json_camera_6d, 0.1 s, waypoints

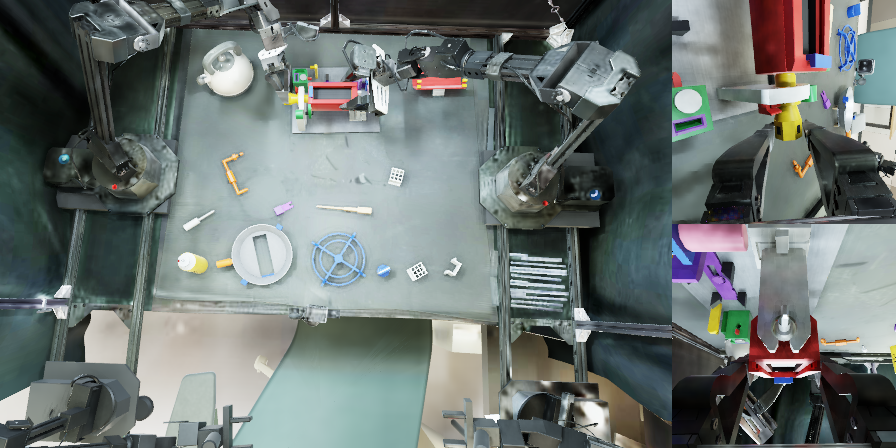R 18 -301 981, -79 12 60, 2 98 -18, 52. L -119 -299 1000, 29 81 50, 1 52 -85, 26. Camera 1016, 0 -18 -98
{"right": {"position": [0.018, -0.301, 0.981], "rotation": [0.610, 0.131, 0.782, 0.015, 0.984, -0.177], "gripper": 0.052}, "left": {"position": [-0.119, -0.299, 1.000], "rotation": [0.957, -0.254, -0.142, 0.012, 0.521, -0.853], "gripper": 0.026}}

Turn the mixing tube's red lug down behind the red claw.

{"right": {"position": [0.013, -0.294, 0.980], "rotation": [0.607, 0.124, 0.785, 0.040, 0.982, -0.186], "gripper": 0.011}, "left": {"position": [-0.125, -0.292, 0.997], "rotation": [0.962, -0.245, -0.123, 0.020, 0.510, -0.860], "gripper": 0.000}}
